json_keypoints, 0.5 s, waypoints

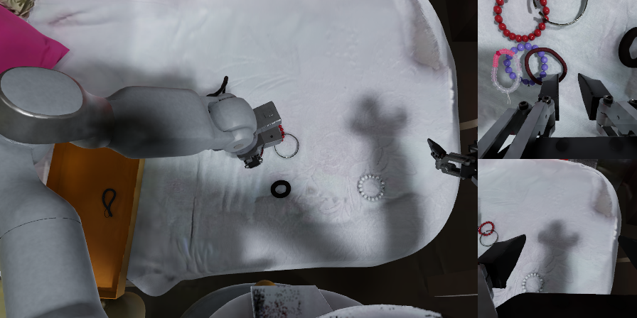R 415 -344 275, 78 19 -60, 24 -97 1, 98. L 440 26 48, 7 -20 -98, -92 -39 1, 24. Camera 100 64 1099, 31 0 -95, 0 -100 0
{"right": {"points": [322.0, -366.3, 347.1, 401.1, -286.2, 274.8, 429.4, -401.2, 275.4]}, "left": {"points": [430.6, 50.0, 165.3, 419.1, 17.8, 48.2, 460.1, 35.0, 47.8]}}

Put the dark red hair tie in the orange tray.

{"left": {"points": [436.6, 46.7, 143.1, 437.8, 19.7, 25.7, 456.2, 27.5, 25.8]}}
